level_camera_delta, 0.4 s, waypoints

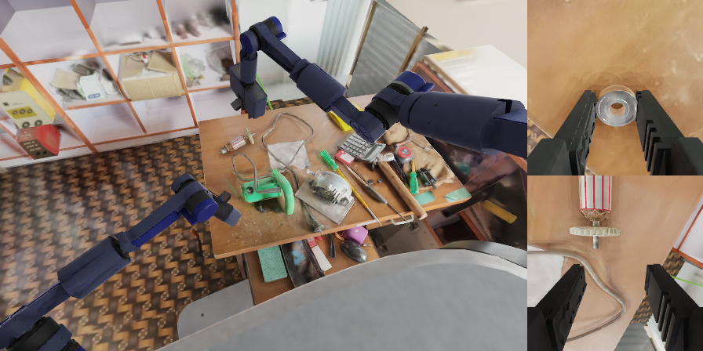R -55 599 672, -7 97 23, -55 -23 80, 34. L -123 733 347, 17 96 22, 85 -3 -53, 21. Base. Head -22 56. Camera 765, 0 83 56, 100 0 0

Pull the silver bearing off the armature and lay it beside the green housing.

R500500500500500500499 L493508504500498503479 B500500500 E500500
